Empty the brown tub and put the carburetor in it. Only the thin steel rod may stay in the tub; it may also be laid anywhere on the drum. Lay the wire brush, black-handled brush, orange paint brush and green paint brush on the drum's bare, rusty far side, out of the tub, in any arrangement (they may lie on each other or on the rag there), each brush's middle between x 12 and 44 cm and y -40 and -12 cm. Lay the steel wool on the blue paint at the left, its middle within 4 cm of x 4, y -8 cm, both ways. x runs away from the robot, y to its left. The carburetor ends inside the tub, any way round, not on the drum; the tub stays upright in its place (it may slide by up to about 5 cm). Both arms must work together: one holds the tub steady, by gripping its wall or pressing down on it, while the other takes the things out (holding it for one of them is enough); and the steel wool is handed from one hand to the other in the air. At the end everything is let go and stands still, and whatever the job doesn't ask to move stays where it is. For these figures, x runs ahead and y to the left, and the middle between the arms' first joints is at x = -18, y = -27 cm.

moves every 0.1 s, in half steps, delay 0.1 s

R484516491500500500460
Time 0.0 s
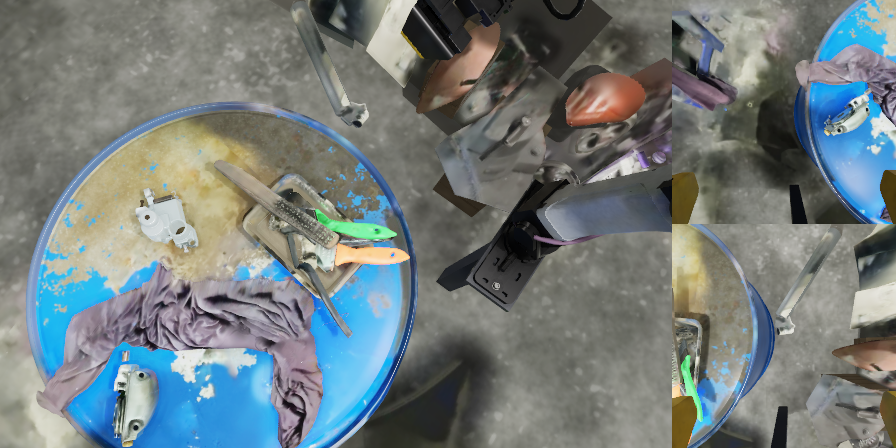C576 R532611338461588527559502580094 L425611198463588530560498580094

R468532479500500500460
R439560460499500499475
R420574448500502500494
R407580445504506504500
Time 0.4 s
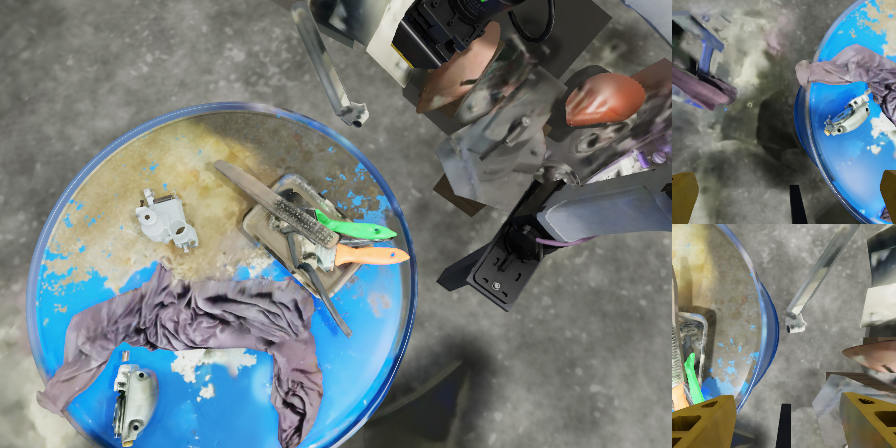C576 R526619333463590523556502583052 L425611198463588530560498580094

R401580449506512505500
R398578455507516507500
R393580458506516508500
R390590459505516507500
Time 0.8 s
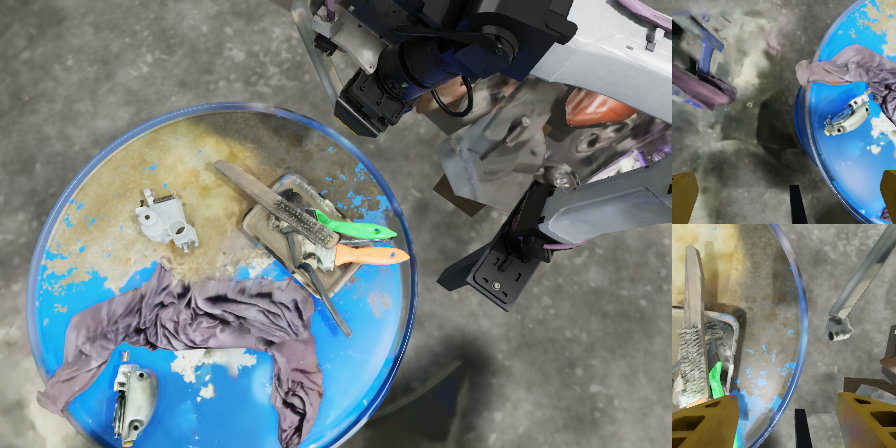C576 R510634320464591522554501584050 L425611198463588530560498580094

R391592457505516507500
R390588456505514507500
R391586454505512507500
R404576460505512507500
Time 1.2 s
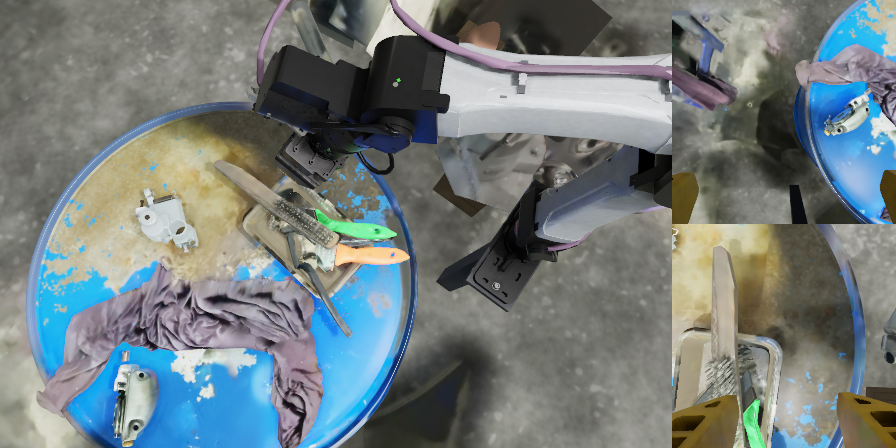C576 R494651311466591523555500583050 L425611198463588530560498580094

R416564465505512507500
R436538478505510510500
R447518488505508510500
R463498497505508510500
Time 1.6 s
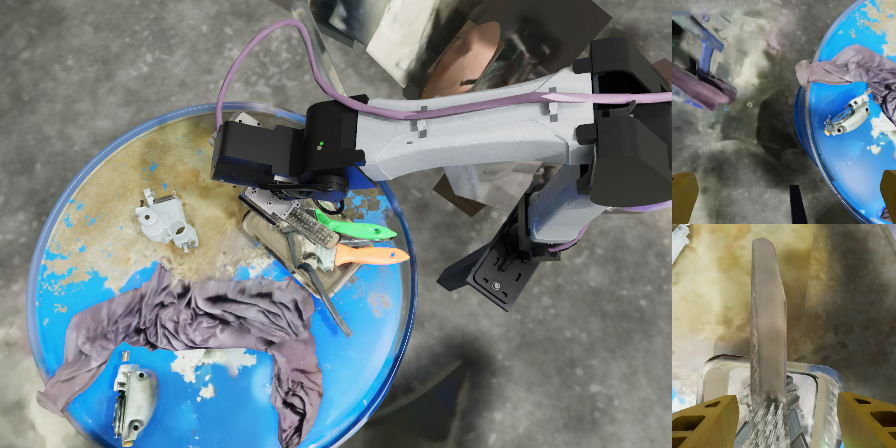C576 R483664304468592524557499582050 L425611198463588530560498580094

R475490502505506507500
R487490502504504504500
R493494502
R493494502
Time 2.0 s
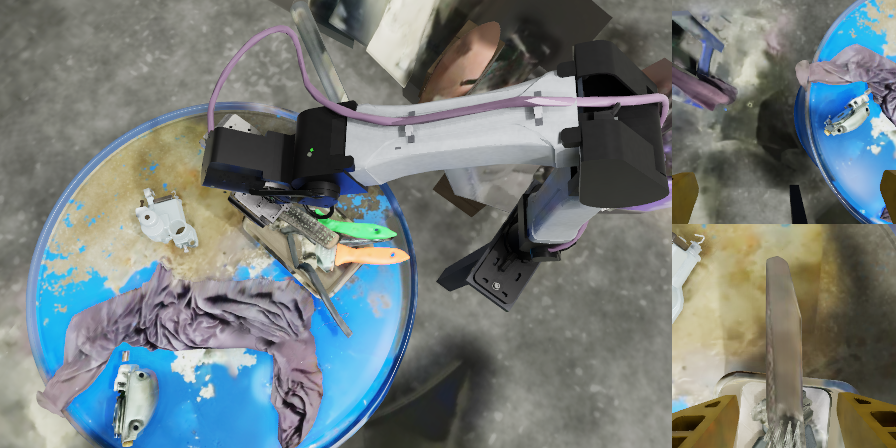C576 R480664304465590525559500581050 L425611198463588530560498580094

R493496502
R494496500
hold
hold
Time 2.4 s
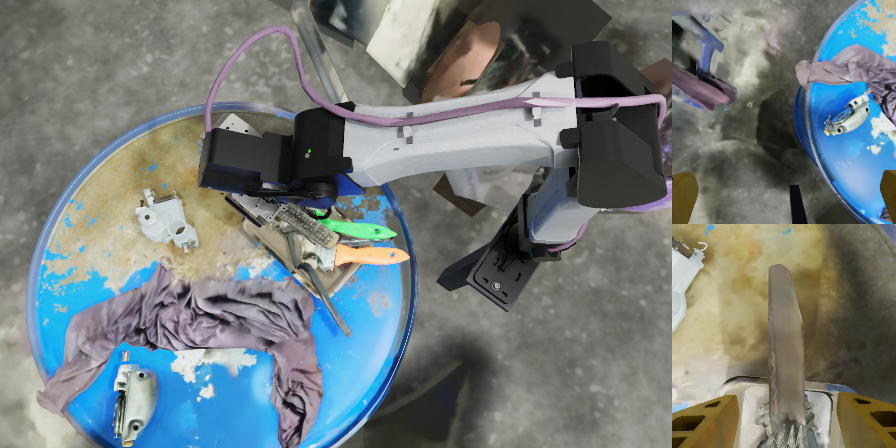C576 R479663304465590526559500581050 L425611198463588530560498580094

hold
hold
R492524506
R481546512500498500500
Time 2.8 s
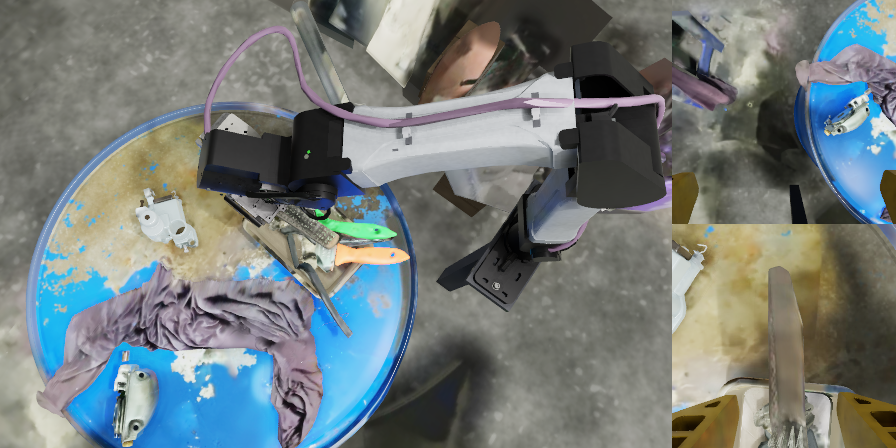C576 R479663304465590527559499580050 L425611198463588530560498580094

R471564517
R470570522
R477560523
R484548521
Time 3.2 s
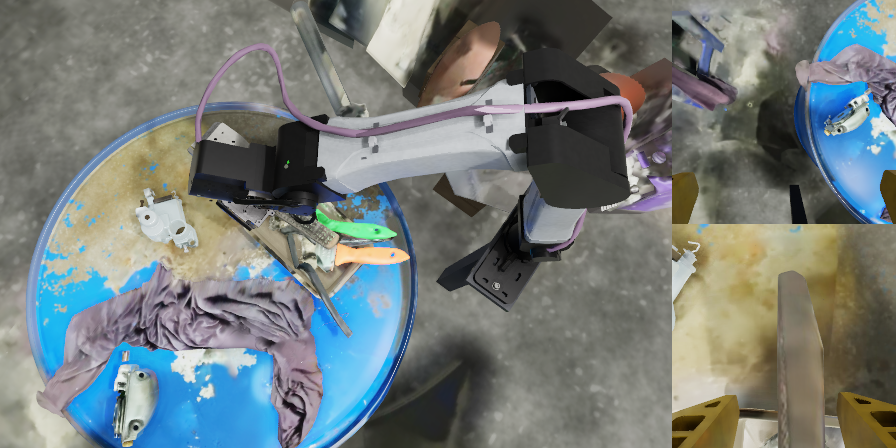C576 R474672305465590527559499580050 L425611198463588530560498580094

R492530515
R498520509
R503516505
R509516505
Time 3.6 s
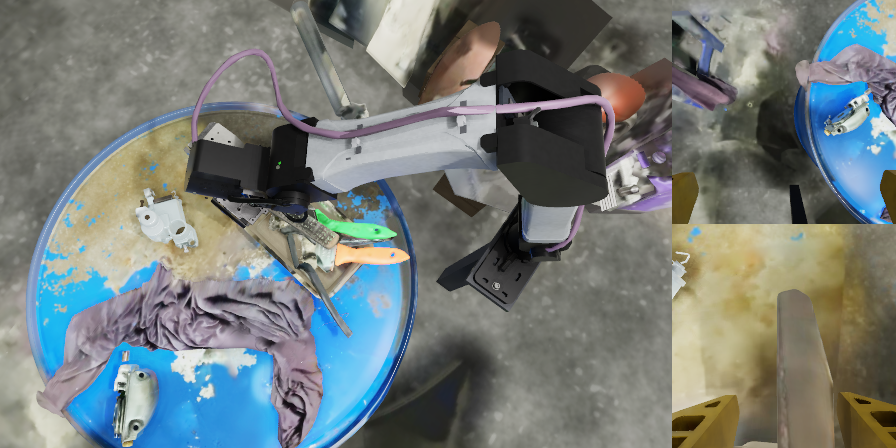C576 R472675307464589527560499580050 L425611198463588530560498580094

R512516505
R512518505497496495500
R512518505497496495500
R510516504
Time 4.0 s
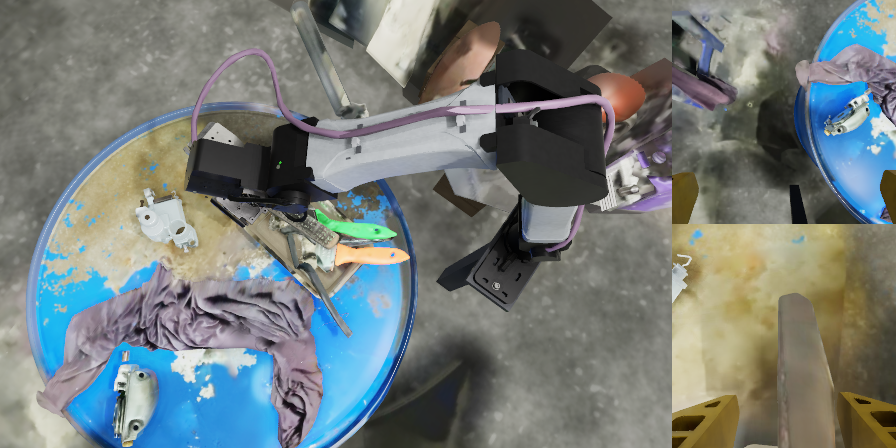C576 R472675307463589527559500581050 L425611198463588530560498580094

R508510499497498497460
R503504497499498499460
R500500497499498501469
R499498499500500500476
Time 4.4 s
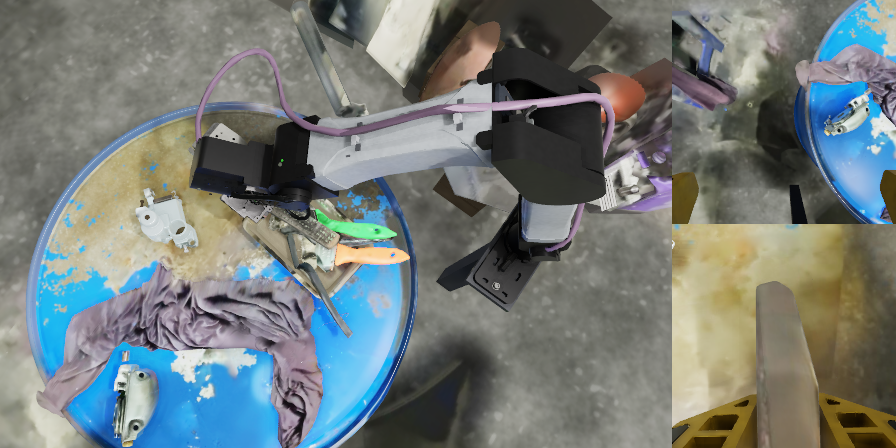C576 R473677308465590526558499581025 L425611198463588530560498580094

R499498499500500500476
R499498499500500500476
R499482499
R500466500
R500446500
R497424500
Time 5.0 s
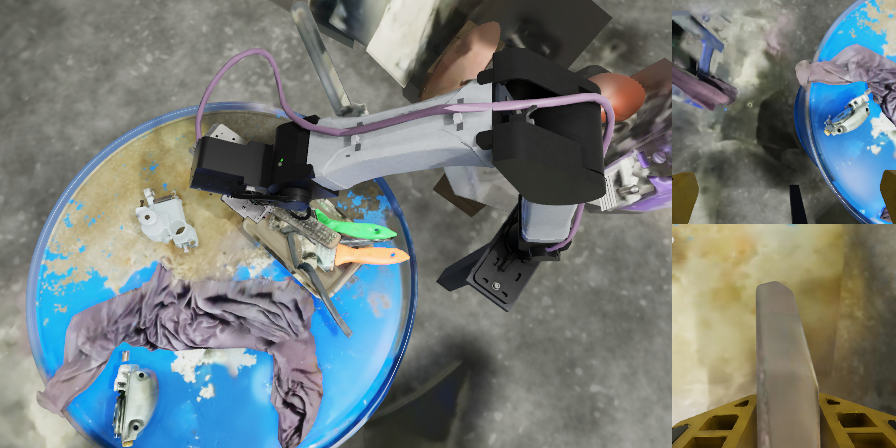C576 R474677307466591525558499581025 L425611198463588530560498580094

R493420502
R496422502502500507490
R500436500502500507490
R500448500502500507490
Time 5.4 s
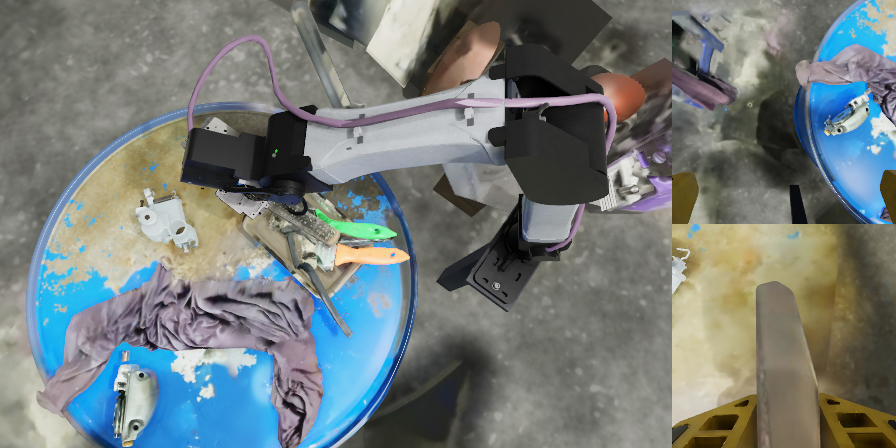C576 R473672307467591525558498582025 L425611198463588530560498580094

R496452502502500507490
R493454502502500510490
R492452501502500510490
R490452502502502510490
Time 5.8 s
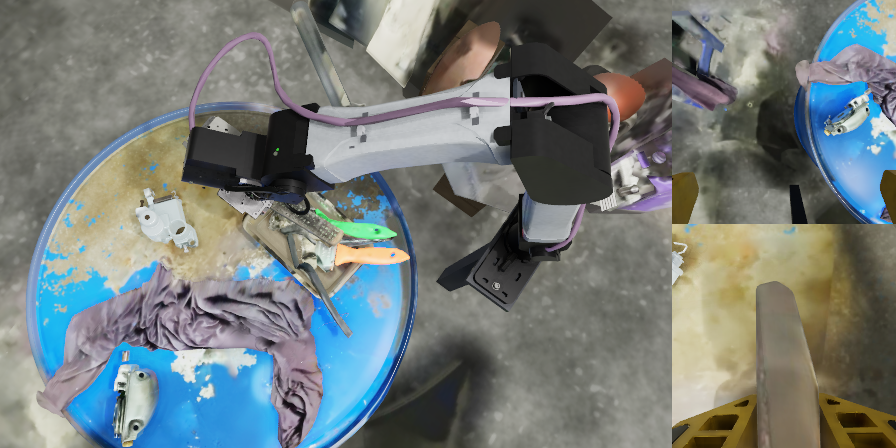C576 R474671307468592525558498582025 L425611198463588530560498580094

R490456502502502510490
R493470502502502507490
R500492500
R504506501
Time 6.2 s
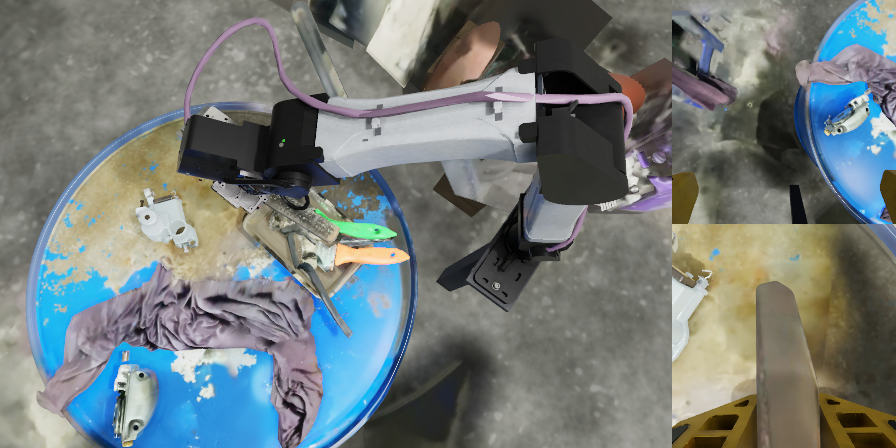C576 R473665307464590525558500582025 L425611198463588530560498580094

R503508503
R502506504
R501506501
R501506501
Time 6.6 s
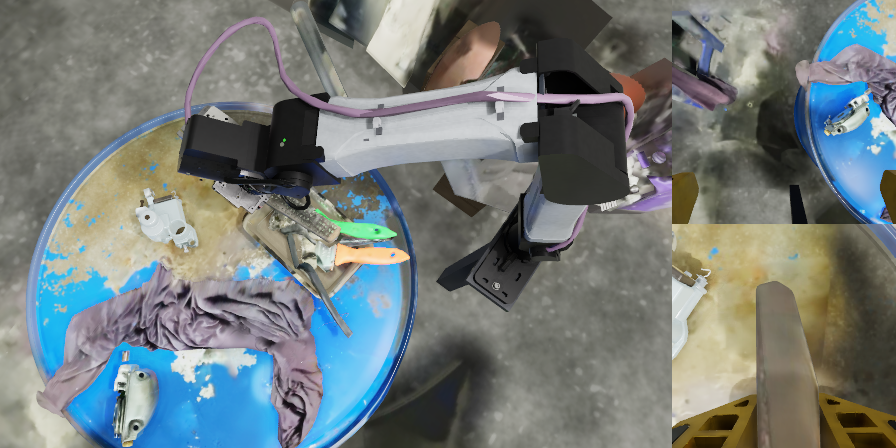C576 R473665307464590526558500582025 L425611198463588530560498580094

R501506501
R501506501
R500506500
R500506500
R500506500
R499506504499514499490
R499506507499528499490
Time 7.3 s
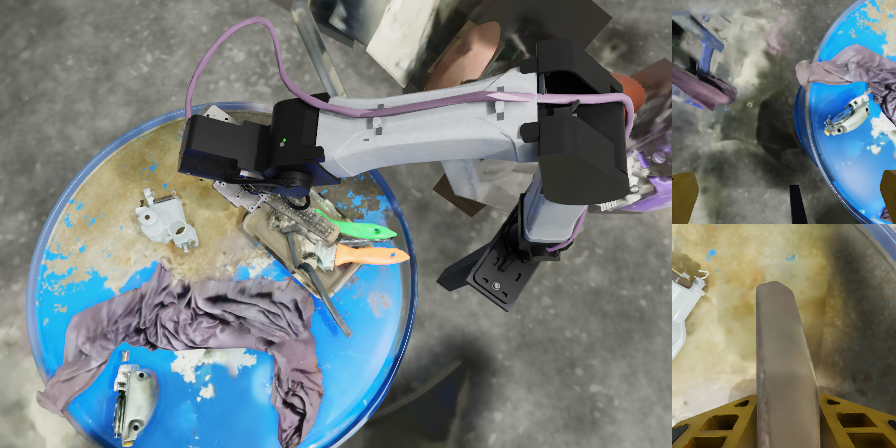C576 R473665308464590526559500581025 L425611198463588530560498580094

R498504517497552497490
R497502521494572498490
R501502523493586496490
R510506522494594495490
